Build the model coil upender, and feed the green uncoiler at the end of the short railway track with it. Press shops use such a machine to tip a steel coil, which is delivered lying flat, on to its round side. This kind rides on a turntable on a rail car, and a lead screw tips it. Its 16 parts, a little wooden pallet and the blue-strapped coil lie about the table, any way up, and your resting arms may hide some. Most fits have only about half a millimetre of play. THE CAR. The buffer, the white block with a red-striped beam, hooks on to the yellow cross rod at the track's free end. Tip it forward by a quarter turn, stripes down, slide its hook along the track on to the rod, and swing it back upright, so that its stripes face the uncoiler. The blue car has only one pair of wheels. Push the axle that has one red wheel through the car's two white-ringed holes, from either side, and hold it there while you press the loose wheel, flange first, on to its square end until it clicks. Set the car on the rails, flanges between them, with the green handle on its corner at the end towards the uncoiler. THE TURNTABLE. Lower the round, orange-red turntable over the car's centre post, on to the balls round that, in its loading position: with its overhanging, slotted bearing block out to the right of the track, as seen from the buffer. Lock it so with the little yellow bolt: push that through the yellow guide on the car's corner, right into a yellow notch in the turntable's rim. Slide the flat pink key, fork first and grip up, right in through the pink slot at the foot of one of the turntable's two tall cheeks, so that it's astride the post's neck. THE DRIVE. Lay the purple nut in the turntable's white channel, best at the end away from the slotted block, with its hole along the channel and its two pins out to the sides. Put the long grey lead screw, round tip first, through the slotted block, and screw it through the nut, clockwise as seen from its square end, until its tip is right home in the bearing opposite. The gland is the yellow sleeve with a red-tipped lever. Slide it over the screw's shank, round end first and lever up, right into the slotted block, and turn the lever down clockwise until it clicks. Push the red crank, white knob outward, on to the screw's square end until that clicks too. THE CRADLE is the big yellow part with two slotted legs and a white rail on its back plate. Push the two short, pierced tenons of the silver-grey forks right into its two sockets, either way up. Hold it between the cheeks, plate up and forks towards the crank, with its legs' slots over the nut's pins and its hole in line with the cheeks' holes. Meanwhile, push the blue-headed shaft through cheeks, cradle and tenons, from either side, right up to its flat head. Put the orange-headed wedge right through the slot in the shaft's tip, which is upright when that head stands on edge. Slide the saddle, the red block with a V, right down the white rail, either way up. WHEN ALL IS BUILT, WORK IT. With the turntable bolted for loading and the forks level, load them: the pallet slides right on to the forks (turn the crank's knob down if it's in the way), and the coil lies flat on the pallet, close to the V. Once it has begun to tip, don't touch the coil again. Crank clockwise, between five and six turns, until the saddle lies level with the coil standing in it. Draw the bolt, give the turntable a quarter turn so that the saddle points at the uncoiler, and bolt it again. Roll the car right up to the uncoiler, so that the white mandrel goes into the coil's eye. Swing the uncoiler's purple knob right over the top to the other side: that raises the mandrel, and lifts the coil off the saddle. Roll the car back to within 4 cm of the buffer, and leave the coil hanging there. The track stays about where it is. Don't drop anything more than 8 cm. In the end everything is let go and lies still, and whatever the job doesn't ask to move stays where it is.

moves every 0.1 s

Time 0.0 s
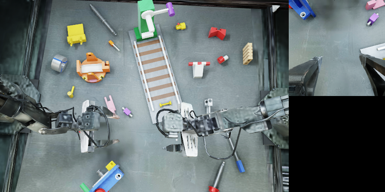C576 R515719272432573491496508600065 L482722279587550502495504600065

R501486501 L500486500
R502473501 L500472500
R506459505500501500500 L503462493497502499500
R509453508500502499500 L505460486494505498500
R520454513502502498500 L505461478491509498500
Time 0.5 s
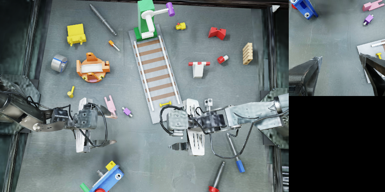C576 R519709273435576492496507600065 L481712276586551497499507600065

R528457518502503496500 L504461472489512498500
R532464520503503496500 L500465472490514500500
R532470519503503496500 L497468473491515501500
R529476517502502496500 L496472477492513501500
R531481518502502496500 L492474481494512502500
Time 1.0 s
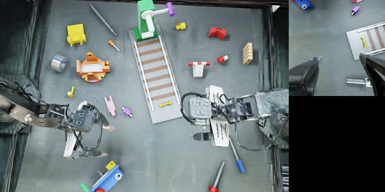C576 R533696280441581496499504600065 L478701266581552473518522596065

R534483517502503495500 L487473484496513504500
R533486515502503495500 L486474486497512504500
R535488514502502495500 L483477495501510506500
R537489515502503495500 L479480501504509507500
R534490514502503495500 L480482505505508507500
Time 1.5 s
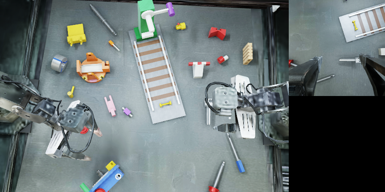C576 R549689285446584500502502600065 L469695262569561460529527592065

R535492513502503494500 L478483513507504508500
R537494513502502494500 L476485520509502509500
R533495511502502495500 L479487521509500508500
R519498508501502497500 L481488525509498507500
R507501504 L480487529509495508500
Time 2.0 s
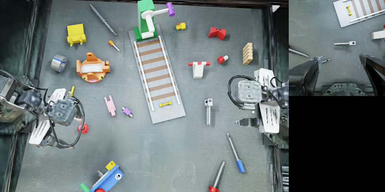C576 R561686288451587502503500600065 L457692271558575468527520594065

R501501503 L481487530509494507500
R500502502 L482488532510493507500
R500502502 L483488531510492506500
R499502502 L484488529509492505500
R500502502 L491489519506494502500
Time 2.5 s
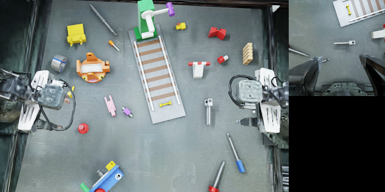C576 R562686288451587502504499600065 L448690284552584485514509599065

R499501502 L494490516504495501500
R499502502 L495490515504495501500
R500502502 L495490515504495501500
R500502502 L496490513503495501500
R499502502 L498491510503496500500
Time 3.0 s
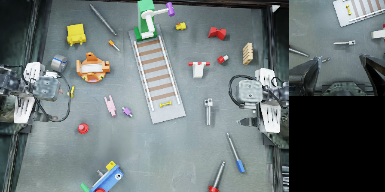C576 R562686288451587502504499600065 L444688290549587493507504600065

R499502502 L499492509502496500500
R499502502 L499492508502497500500
R499502502 L500491507502497500500
R499502502 L500492507502497500500
R499502502 L501492505
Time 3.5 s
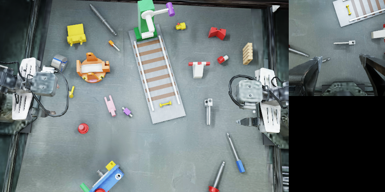C576 R562686288451587502504499600065 L442688293548588498503501600065

R499502502 L502493503
R500501501 L504494502
R500501501 L504494501
R500501501 L505493501
L504494501
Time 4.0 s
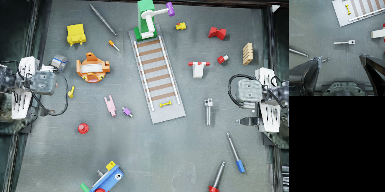C576 R562686288452588503504499600065 L442687294548588499502500600065

L504494500
L504494501
L505494500
L504494500
L504494500
L504494500
L504494500
L504494500
L505494500
L505494500
L504494500
L504494500
L504494500
L504494500
L505494500
L505494499
L505494500
L505494500
L505494500
L505494500
R498503501496506497473 L505494500
R496508504493513494473 L505494500
R495509505492518493484 L504494499
R494508505492519494500 L504494500
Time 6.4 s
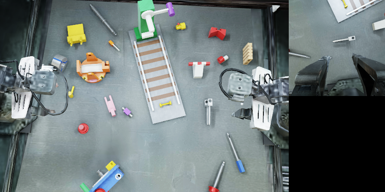C576 R561690290459591503520505598038 L442687294548588499502500600065

R493507504492519495500 L504494500
R494507505492519495500 L505494500
R494506506492519495500 L504494500
R494506506492519495500 L505494500
R494507506492519494500 L504494500
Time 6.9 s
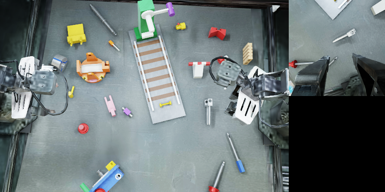C576 R559695292470595502549513586038 L442687294548588499502500600065

R493507506493519494500 L505494500
R494507506493520494500 L505494500
R495507506493520495500 L505494500
R495507506494520495500 L505494500
R495507506494519495500 L504494500
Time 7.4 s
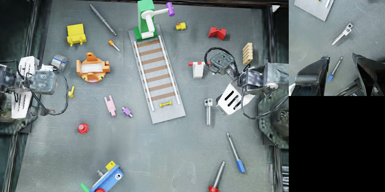C576 R557701295481598500574515566038 L442687294548588499502500600065

R494506506494519495500 L504494500
R495506507494520495500 L505494500
R496506508495520495500 L505494499
R495506507495520495500 L504494499
R496507507495519495500 L504494500
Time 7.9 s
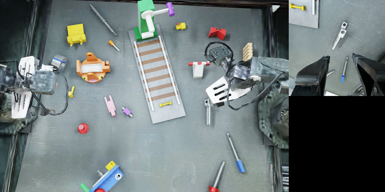C576 R556706298490599496591511539038 L442687294548588499502500600065

R496507508495520495500 L504494499
R496508508495520494500 L504494500
R497507507496520494500 L505493500
R496509506496518495500 L505494499
R497510505497515496500 L505494500
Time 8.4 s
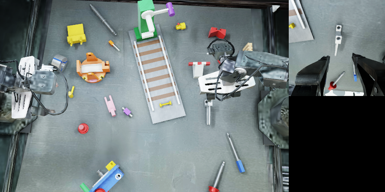C576 R556712301499600490599502510038 L442687294548588499502500600065

R497506504498510498500 L505494499
R498505503499506499500 L504494499
R498505501500504500500 L505494500
R498505500500504500500 L504495499
R500506500500504500500 L505494499
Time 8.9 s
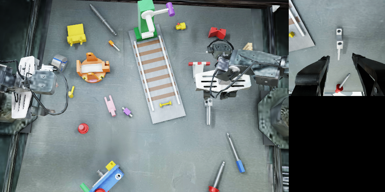C576 R554715302500599489600500501038 L442687294548588499502500600065

R501507499499503499500 L505494500
R501507499 L505494500
R501505500500502500500 L504494500
R502502500 L505494499
L504494499
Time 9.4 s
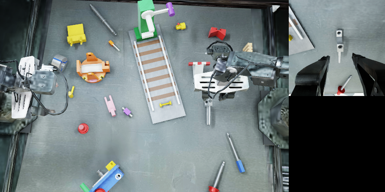C576 R554718302501599488600499499038 L442687294548588499502500600065

R502498500 L504494500
R502498500 L505494500
R502498500 L505494499
R501498500 L505494500
R502498500 L505494500
R502498500 L505493500
R502498500 L504494500
R502498500 L505494500
R501498500 L505494500
R501498500 L505494500
R501498500 L505494499
R501498500 L505494500
R501498500 L505494499
R500498500 L504494500
R500497500 L505494500
R500497500 L505494500
R500497500 L505494500
R500497500 L505494500
R500497500 L505494500
R500497501 L504494499
R500497500 L504494499
R500497500 L504494500
R500497500 L505494500
R499506499 L505494500
R498513498501501501500 L504494500
R499516496 L504494500
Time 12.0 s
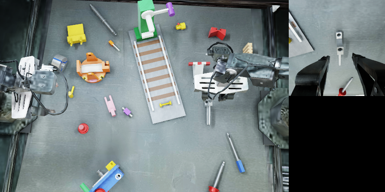C576 R554721302500599489600499497038 L442687294548588499502500600065

R500511496 L505494500
R500509496 L505494500
R500509496 L504494500
R500509496 L504494500
R500509496 L504494499
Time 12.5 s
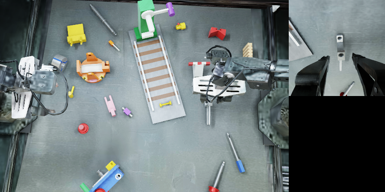C576 R554725302500599489600499496038 L442687294548588499502500600065

R500509496 L505494499
R501509496 L505494500
R500508496 L505494499
R500504497 L504494500
R500502497 L505493499
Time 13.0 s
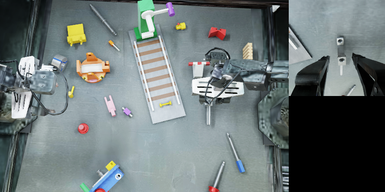C576 R554728302500599489600499496038 L442687294548588499502500600065

R500500497 L505494499
R501500497 L504494499
R501500497 L504494499
R501500497 L505494500
R500500497 L504494500
R500500497 L505494500
R500499497 L505494499
R500499497 L504494500
R500499497 L504494499
R500499497 L505494500
R500500497 L504494499
R501500498 L505494500
L505494499
L504494499
R500499498 L505494500
L505494499
R500499498 L504494499
L505494500
L505494500
L504494499
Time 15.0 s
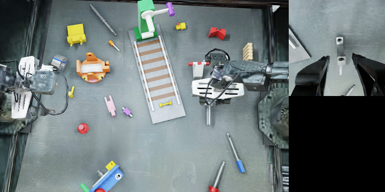C576 R554728301501599489600499497038 L442687294548588499502500600065

L504495500
L504494500
L505494500
R500499500500500500462 L505494499
R499499500500500500462 L504494499
R499500501501500500476 L505494500
R500500500500500500487 L505494500
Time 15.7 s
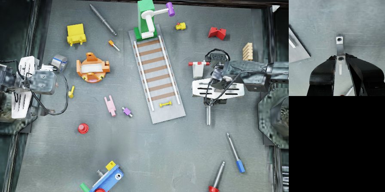C576 R554728301501599489600499497013 L442687294548588499502500600065

R499500501500500500487 L504494499
R499500501500500500487 L504494500
L505494500
L505494500
L504494500
L504494499
L505494500
L505494500
L505494500
L505494500
L505494500
L505494500
L505494500
L505494500
L505494499
L504494500
L504494499
L505494500
L505494499
L505494499
L505494500
L504494500
L504494500
L505494500
L505494499
L504494500
L504494500
R499496496499500496490 L505494500
R498492493498501491490 L505494500
R496492487496500486490 L505494500
R495494484495499484490 L505494500
R495498481496499482490 L504494500
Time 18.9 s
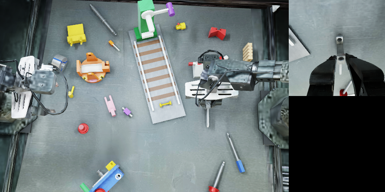C576 R553726298517597484598483497013 L442687294548588499502501600065

R495499480496500480490 L503496499
R495500479497499479490 L503497499
R495500480498499479490 L503496500
R496500480499499478490 L503496500
R496499480499499478490 L503497500
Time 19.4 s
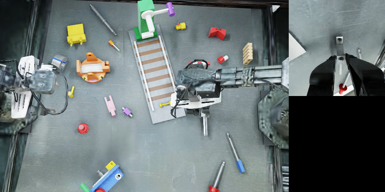C576 R550728291546586480588453499013 L442687294548588499502501600065

R498499480500498478490 L503497499
R498498480501498479490 L503497499
R497497480502498479490 L503497500
R498497481503498480490 L503497500
R499496486502498486490 L503497499
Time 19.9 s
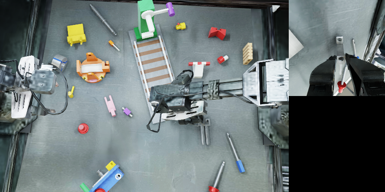C576 R549729284571568482569428500013 L442687294548588499502501600065

R499497488502498489490 L503496499
R499497490503499490490 L503497499
R500498490503499490490 L503497500
R500499490502498493490 L503497500
R501501492502499494490 L503497499
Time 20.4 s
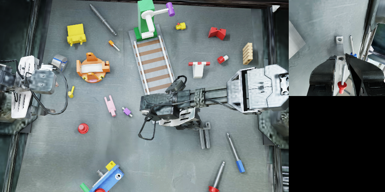C576 R548731281580558485559419500013 L442687294548588499502501600065

R501502493502499495490 L503497499
R501499495502499497490 L503497500
R501498495 L503497500
R501497495 L503497500
R501497495 L503497499
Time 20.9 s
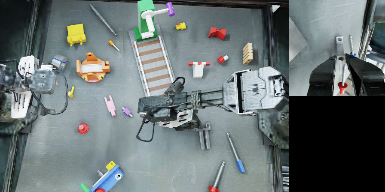C576 R548731281582555485556417500013 L442687294548588499502501600065

R501498495 L503497499
R501497496 L503497500
R501498496 L503497500
R501498497 L503497499
R501497497 L503497499
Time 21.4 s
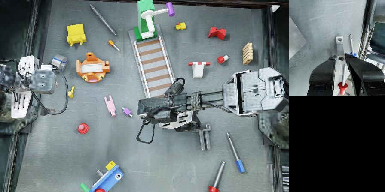C576 R548731280582555486556417499013 L442687294548588499502501600065

R501498498 L503497499
R501498498 L503497500
R501498498 L503497500
R501498498 L503497499
R501498499 L503497499
R501498500 L503497500
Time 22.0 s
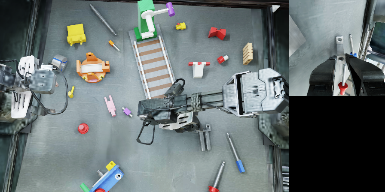C576 R548731280582556487556417499013 L442686294548587499502501600065

R500497500 L503497500
R499498500 L503497499
L503497499
R499498500 L503497499
L503498500
L503497500
R499498500 L503497500
L503497499
L503497499
L503497500
L503497500
R501499501499500500514 L503498500
R500499501500500500510 L503497499
R500500501500500500508 L503498500
L503498500
L503497499
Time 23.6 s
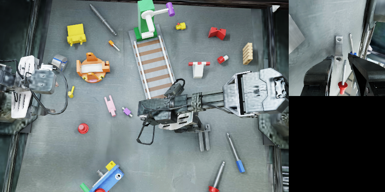C576 R548731280582556487556417499023 L442686294548587499502501600065

L503497499
R500500501500500500508 L503498500
R500500501500500500508 L503497500
R500500500500500500505 L503497500
L503497499
L503497499
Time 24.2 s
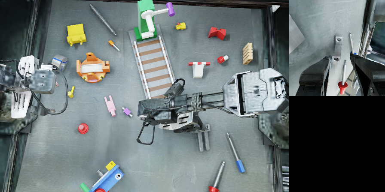C576 R548731280582556487556417499031 L442686294548587499502501600065

L503497500
R500500500500500500509 L503497499
R500500501500500500509 L503498500
R500500500500500500505 L503498499
L503497499
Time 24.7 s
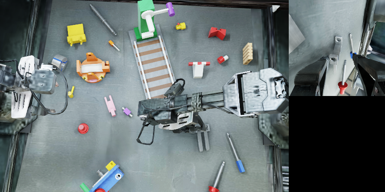C576 R548731280582556487556417499039 L442686294548587499502501600065

L503497499
L503498500
R497500500 L503498500
R494500501 L503498499
R492500500 L503498499
R490502500 L503497499
R491503500 L503498500
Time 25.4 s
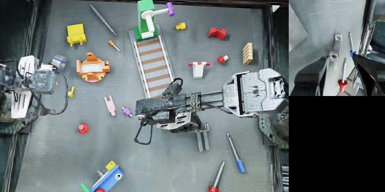C576 R546730280581557487557418499039 L442686294548587499502501600065

R491504500 L503497499
R490503500 L503497500
R490503500 L503497499
R490500501 L503498500
R490496500 L503498499
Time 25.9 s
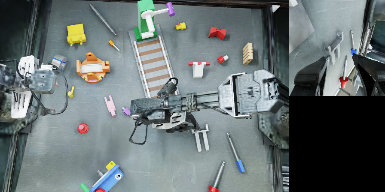C576 R542728280581557487557418500039 L442686294548587499502501600065

R490494500 L503498499
R491493500 L503498499
R493497500 L503497499
R496501500 L503498500
R498504501 L503498500
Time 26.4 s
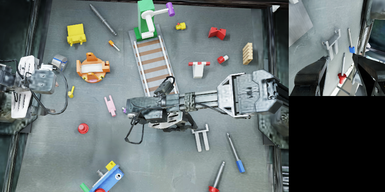C576 R540725280581557487557418500039 L442686294548587499502501600065

R499505500 L503498499
R499505500 L503497499
R498504500 L503498499
R498504500 L503497499
R499505500 L503498500
R499505500 L503497500
R499505500 L503497499
R499504500 L503497499
R498504500 L503497499
R499505500 L503497500
R499505500 L503498500
R499504501 L503498500
R499505500 L503498500
R499505500 L503497499
R499505500 L503498500
R499505500 L502497500
R498504501 L502498500
R498504500 L502498499
R499504500 L502498499
R499503500 L502498500
R499503501 L502498500
R500503501 L502498499
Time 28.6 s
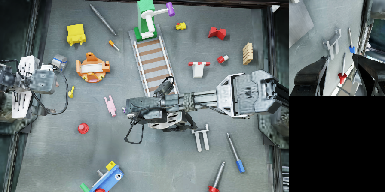C576 R539726280582556487557418499039 L442686294548587499502500600065

R501495502502500499513 L502498500
R502487503504500500513 L502498499
R506488508509499501507 L502498500
R508491511513498503500 L502498499
R512500514517497503500 L502498500
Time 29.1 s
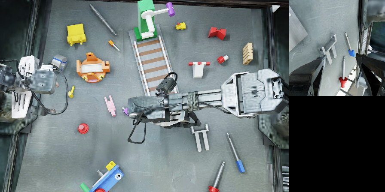C576 R541723283581558494557419490052 L442686294548587499502500600065

R513505516520496504500 L502498499
R513508517521495505500 L502498500
R513508520521494506500 L502498500
R512506521520493507500 L502498500
R511505523520493507500 L502498500
